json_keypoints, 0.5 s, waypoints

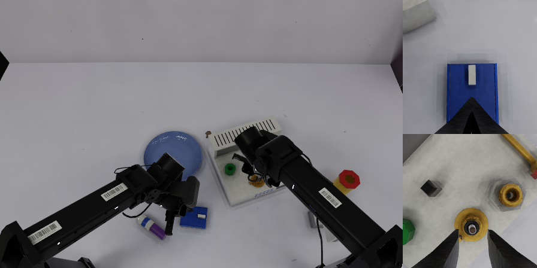R 293 -167 120, 31 -14 -94, -43 -90 -1, 26. L 190 39 77, -5 -50 -87, -99 11 -1, 2. Camera -45 -5 877, 52 2 -85, 2 -100 -1
{"right": {"points": [255.6, -149.9, 232.4, 302.8, -145.8, 119.7, 282.8, -187.8, 119.4]}, "left": {"points": [195.9, 98.8, 181.1, 179.0, 40.4, 77.1, 200.8, 38.0, 77.2]}}

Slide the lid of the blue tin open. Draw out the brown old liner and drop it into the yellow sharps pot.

{"right": {"points": [256.0, -148.8, 207.9, 303.4, -144.7, 95.3, 283.5, -186.5, 94.9]}, "left": {"points": [196.8, 93.4, 151.9, 179.2, 34.9, 48.0, 200.6, 32.5, 48.0]}}
